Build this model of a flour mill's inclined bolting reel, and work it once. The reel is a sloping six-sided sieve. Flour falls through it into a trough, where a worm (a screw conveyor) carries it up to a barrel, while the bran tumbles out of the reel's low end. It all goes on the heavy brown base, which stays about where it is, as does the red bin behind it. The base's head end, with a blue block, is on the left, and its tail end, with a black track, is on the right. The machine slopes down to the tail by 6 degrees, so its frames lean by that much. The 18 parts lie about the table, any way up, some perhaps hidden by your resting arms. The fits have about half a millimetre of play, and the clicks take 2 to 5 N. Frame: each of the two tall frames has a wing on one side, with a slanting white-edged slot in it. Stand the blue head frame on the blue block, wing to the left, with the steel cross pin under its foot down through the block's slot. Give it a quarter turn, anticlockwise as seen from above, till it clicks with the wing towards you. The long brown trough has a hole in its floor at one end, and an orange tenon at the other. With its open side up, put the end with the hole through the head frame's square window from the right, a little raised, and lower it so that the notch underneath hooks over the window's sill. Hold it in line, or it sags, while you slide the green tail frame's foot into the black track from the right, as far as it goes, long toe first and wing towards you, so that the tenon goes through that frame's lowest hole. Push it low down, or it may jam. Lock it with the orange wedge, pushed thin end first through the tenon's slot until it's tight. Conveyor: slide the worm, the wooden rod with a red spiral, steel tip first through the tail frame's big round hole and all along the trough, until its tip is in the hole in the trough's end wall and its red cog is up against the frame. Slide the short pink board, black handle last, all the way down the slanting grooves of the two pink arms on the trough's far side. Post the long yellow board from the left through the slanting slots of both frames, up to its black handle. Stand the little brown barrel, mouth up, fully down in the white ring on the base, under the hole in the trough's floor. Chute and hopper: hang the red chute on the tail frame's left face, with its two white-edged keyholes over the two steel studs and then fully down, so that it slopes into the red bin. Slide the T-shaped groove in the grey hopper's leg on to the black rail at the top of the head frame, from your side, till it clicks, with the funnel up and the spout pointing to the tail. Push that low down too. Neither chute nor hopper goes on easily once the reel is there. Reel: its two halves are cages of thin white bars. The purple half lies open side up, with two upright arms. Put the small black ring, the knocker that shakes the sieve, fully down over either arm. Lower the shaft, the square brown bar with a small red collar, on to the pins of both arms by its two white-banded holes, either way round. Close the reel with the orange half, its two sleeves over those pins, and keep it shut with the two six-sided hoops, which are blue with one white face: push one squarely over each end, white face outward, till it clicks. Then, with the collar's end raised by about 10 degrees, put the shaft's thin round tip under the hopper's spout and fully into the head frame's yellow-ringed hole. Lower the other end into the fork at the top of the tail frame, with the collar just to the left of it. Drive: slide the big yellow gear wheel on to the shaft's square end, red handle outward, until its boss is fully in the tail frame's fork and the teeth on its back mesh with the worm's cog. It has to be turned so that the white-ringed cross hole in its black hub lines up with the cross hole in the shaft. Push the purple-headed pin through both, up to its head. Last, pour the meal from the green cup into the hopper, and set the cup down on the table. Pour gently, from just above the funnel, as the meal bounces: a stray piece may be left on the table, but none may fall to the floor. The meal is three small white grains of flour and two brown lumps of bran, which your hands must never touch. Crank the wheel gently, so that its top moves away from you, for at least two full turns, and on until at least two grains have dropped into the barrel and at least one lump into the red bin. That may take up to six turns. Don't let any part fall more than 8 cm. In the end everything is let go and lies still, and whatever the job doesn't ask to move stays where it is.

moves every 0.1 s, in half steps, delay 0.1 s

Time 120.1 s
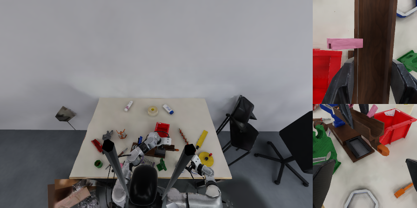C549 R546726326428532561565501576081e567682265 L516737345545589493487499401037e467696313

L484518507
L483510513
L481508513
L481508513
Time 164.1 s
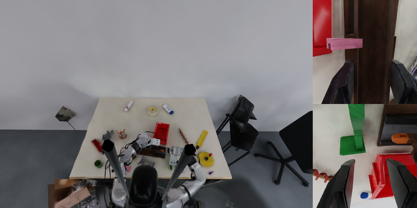C549 R528743342492594534401489509036e559699293 L491749350523597496487499401037e455698315

R508520504499496484500
R508520504499496486500
R508520504499496486500
R508520502499496486500
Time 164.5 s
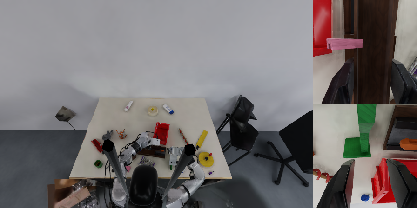C549 R529746343499594534400496508036e558700294 L491749350523597496487499401037e455698315

R506514500499496490500
R504508500500498494500
R502504500
R500504500
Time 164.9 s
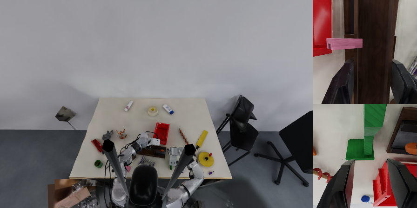C549 R530747343502594534400499507036e557700295 L491749350523597496487499401037e455698315

R500504500
hold
hold
hold
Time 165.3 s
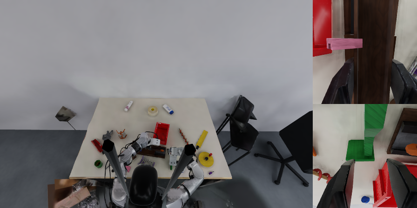C549 R530747343502594533400500507036e557700295 L491749350523597496487499401037e455698315

hold
hold
R500516506
R501532510500498498500
R503540512
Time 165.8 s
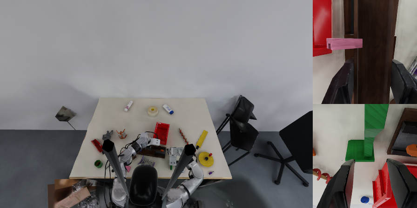C549 R529749344502594534400500506036e557701295 L491749350523597496487499401037e455698315

R507540510
R506534508
R506528506
R504518504
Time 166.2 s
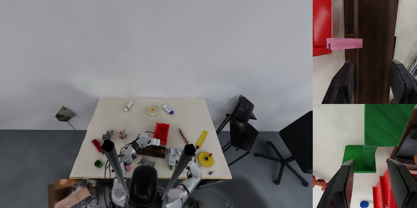C549 R530755346503594534400501505036e555704297 L491749350523597496487499401037e455698315

R504510500
R502506498500502500464
R502504498500502500464
R502504498500500500478
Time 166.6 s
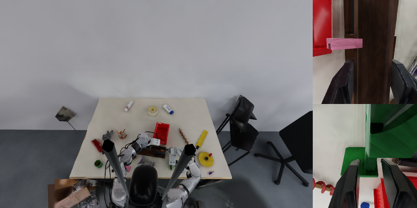C549 R530756346503594534400501506012e555704297 L491749350523597496487499401037e455698315

R502502498498500500489
R502502498498500500489
R502502498498500500489
R502492498
R502482498
R500468500
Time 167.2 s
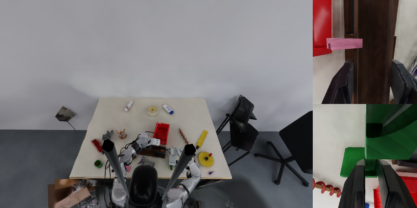C549 R531755346504594533400502506012e555703297 L491749350523597496487499401037e455698315

R496456502
R494466502
R494480502
R492488504
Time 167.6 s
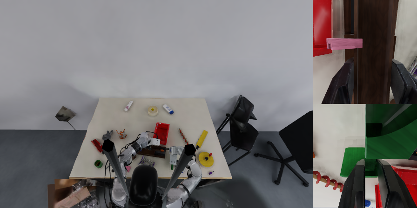C549 R531751346504595532400503506012e555702297 L491749350523597496487499401037e455698315

R494488504
R494488506
R494490504
R496492504
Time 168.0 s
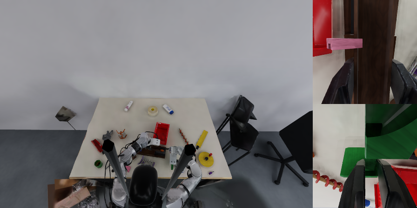C549 R531750346504594533400502506012e555701297 L491749350523597496487499401037e455698315

R498496502
hold
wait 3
R509494486495508512490
R517488471487514525490
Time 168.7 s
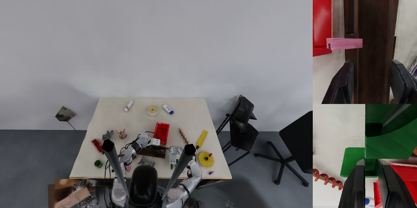C549 R531749346503594533400500507012e556700296 L491749350523597496487499401037e455698315

R518482459484516535490
R508480458482514541490
R506474460484516543490
R500470464486516545490
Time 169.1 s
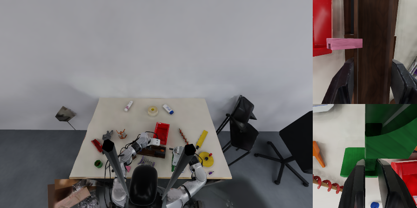C549 R535745339486596525404481518012e561697290 L491749350523597496487499401037e455698315

R498462466490516545490
R496458470494516546490
R495452474496516546490
R493450478498516548490
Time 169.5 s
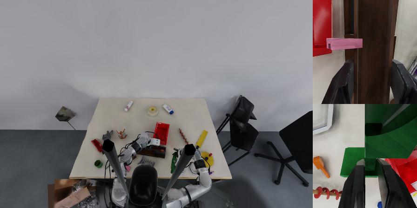C549 R536738334465591524414459529012e564694283 L491749350523597496487499401037e455698315

R491446482500516548490
R493446486500516546490
R493448490502518546490
R494450494502520546490
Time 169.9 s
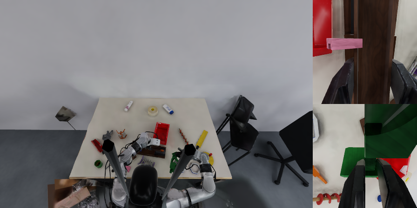C549 R535729332446579530431438537012e566691278 L491749350523597496487499401037e455698315

R498458498500522544490
R496462502500522546490
R502480506496524544490
R506492508492528540490
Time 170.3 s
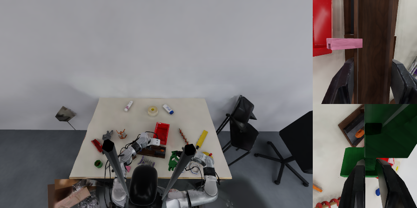C549 R535723332432563538453423544012e567689274 L491749350523597496487499401037e455698315

R509504510490530539490
R511510511488530539490
R509512512488530539490
R509512512490530539490
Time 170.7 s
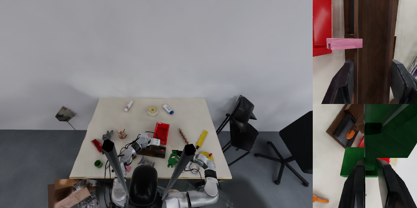C549 R535723334426550546478419554012e568690272 L491749350523597496487499401037e455698315

R511514511488532537490
R507514510488530539490
R505514510488530539490
R502516508488530539490
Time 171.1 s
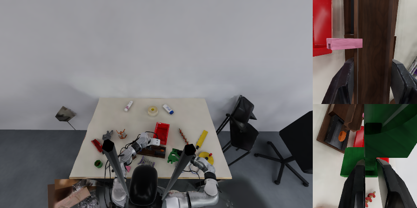C549 R537725336426537556506420560012e568692271 L491749350523597496487499401037e455698315

R500518508488528539490
R498520506486528539490
R498520506486528539490
R496522504484528539490
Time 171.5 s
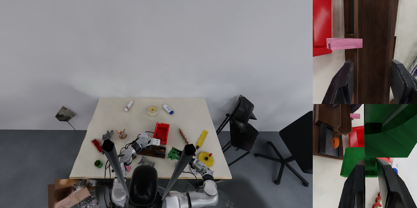C549 R536728337429525566532428562012e568694270 L491749350523597496487499401037e455698315

R494524502484528539490
R492524500482528539490
R492524500482528537490
R494524502482528537490
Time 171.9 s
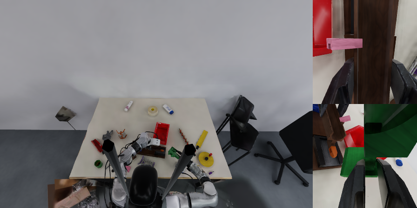C549 R534730338435516575556443560012e568698269 L491749350523597496487499401037e455698315

R498526504484530535490e501530488
R502526506484530535490e499532488
R503520510488532533490
R505514514490534533490
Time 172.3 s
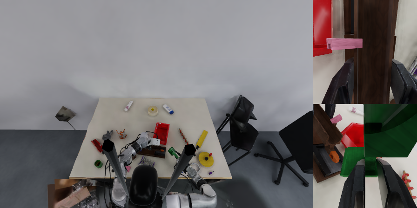C549 R533734340447510584576461553012e568702268 L491749350523597496487499401037e455698315

R506526508486534531490
R508530508483534529490
R508536506483534527490
R506540504481536527490
